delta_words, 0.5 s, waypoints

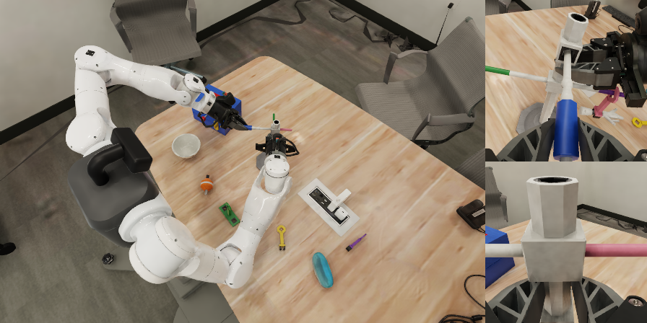R 122 928 671, 6 34 94, 100 0 -6, 22. L 5 889 683, 80 56 -20, -5 -27 -96, 18. Camera 1146, 0 86 51, 100 0 0

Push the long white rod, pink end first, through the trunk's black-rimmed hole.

R right 0 tipaway 0 close 22 L right 26 up 1 near 1 tipaway 0 close 18
